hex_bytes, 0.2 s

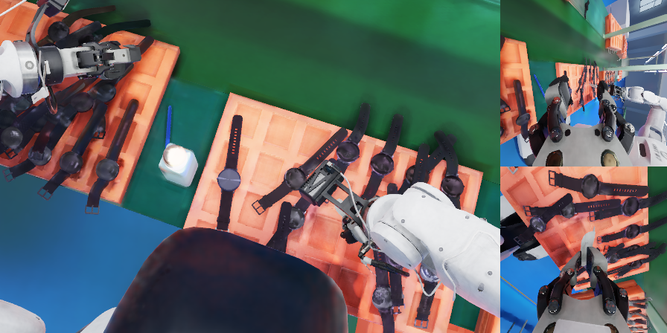R 174 1070 155, -21 96 19, 67 0 74, 8. L -196 926 393, 82 47 32, 55 -82 -19, 49. Camera 1218, 0 97 22, 100 0 0

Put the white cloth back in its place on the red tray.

6C984B8097E97F2848FFF800800800800800800947
